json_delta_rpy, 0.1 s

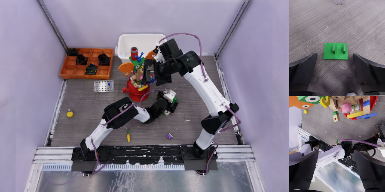R 278 -30 315, 31 56 -77, 28 -83 -49, 86. L 336 -173 27, 75 -62 -23, -64 -77 -1, 86. Camera -171 7 968, 49 -1 -87, -1 -100 0

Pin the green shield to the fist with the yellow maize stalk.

{"left": {"position": {"x": 1.8, "y": -1.7, "z": -0.6}, "grip": 1.00}}
